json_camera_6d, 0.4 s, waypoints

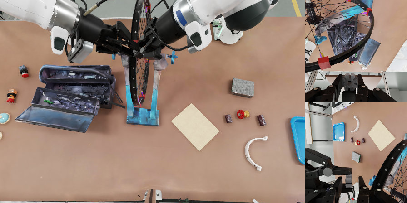R -64 -162 564, 75 21 62, -66 25 71, 33. L -41 -160 571, -66 25 71, 1 95 -33, 31. Camera 1062, -1 -33 -94
{"right": {"position": [-0.064, -0.162, 0.564], "rotation": [0.004, 0.945, -0.326, -0.656, 0.249, 0.713], "gripper": 0.033}, "left": {"position": [-0.041, -0.160, 0.571], "rotation": [0.751, 0.210, 0.626, 0.008, 0.945, -0.327], "gripper": 0.031}}

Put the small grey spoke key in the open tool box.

{"right": {"position": [-0.064, -0.162, 0.564], "rotation": [0.005, 0.945, -0.327, -0.658, 0.249, 0.710], "gripper": 0.000}, "left": {"position": [-0.041, -0.160, 0.572], "rotation": [0.751, 0.211, 0.626, 0.007, 0.945, -0.327], "gripper": 0.000}}
